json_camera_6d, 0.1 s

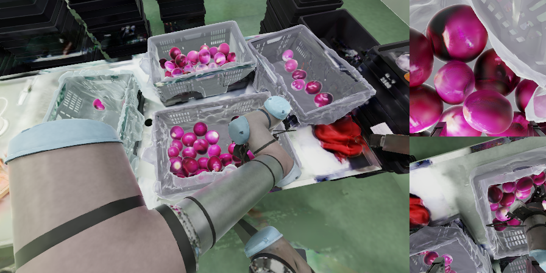R 366 9 282, 3 -12 99, -100 -7 2, 87. L 181 66 702, -13 51 85, -59 65 -48, 87. Camera 835, -3 -36 -93
{"right": {"position": [0.366, 0.009, 0.282], "rotation": [-0.069, 0.991, 0.117, -0.997, -0.072, 0.021], "gripper": 0.087}, "left": {"position": [0.181, 0.066, 0.702], "rotation": [0.796, 0.566, -0.214, -0.591, 0.651, -0.476], "gripper": 0.087}}

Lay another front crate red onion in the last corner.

{"right": {"position": [0.366, 0.009, 0.282], "rotation": [-0.069, 0.991, 0.117, -0.997, -0.072, 0.022], "gripper": 0.088}, "left": {"position": [0.175, 0.089, 0.739], "rotation": [0.807, 0.555, -0.204, -0.576, 0.660, -0.482], "gripper": 0.088}}
